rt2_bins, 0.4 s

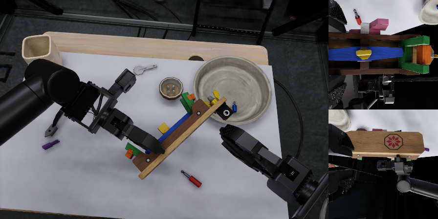R 336 -93 245, 62 75 -24, 5 27 96, 26. L 312 29 149, -46 -88 -10, -18 -2 98, 76. Camera 155 21 759, 41 3 -91, 7 -100 0

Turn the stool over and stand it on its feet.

0 128 128 128 128 128 128 176 126 126 131 122 141 133 147
